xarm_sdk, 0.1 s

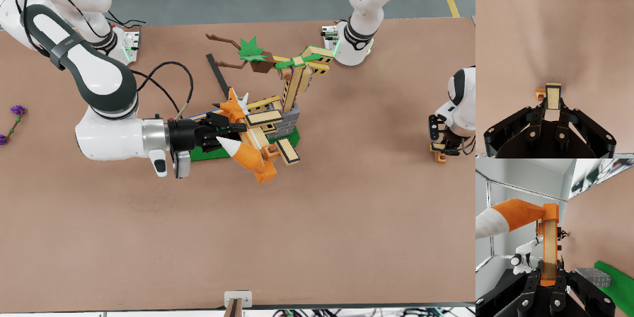R 566 29 414, -15 96 -25, 20 -21 -96, 31. L 475 801 43, 4 27 -96, -99 17 0, 31. Camera 867 30 1046, -34 -1 -94, 2 100 -2
right.set_servo_cartesian([566.4, 29.2, 413.9, -104.4, -9.3, 11.2])
right.set_gripper_position(296)
left.set_servo_cartesian([475.0, 800.9, 42.6, 179.7, 16.0, -99.9])
left.set_gripper_position(294)

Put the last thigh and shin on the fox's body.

right.set_servo_cartesian([566.4, 29.3, 413.8, -104.4, -9.3, 11.2])
right.set_gripper_position(3)
left.set_servo_cartesian([475.8, 800.9, 40.1, 179.9, 16.0, -99.8])
left.set_gripper_position(0)
